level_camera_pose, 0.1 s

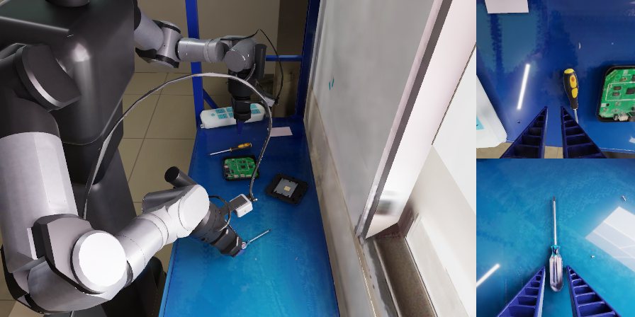R 3 773 565, 47 82 32, 57 -1 -82, 30. L 5 727 1008, 1 100 0, 12 0 -99, 19. Camera 786, 0 65 76, 100 0 0
R501693391547582532557499418030 L501682502501600500512500401019

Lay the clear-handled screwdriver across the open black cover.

R501692391547582532557499418003 L501682502501600500512500401018
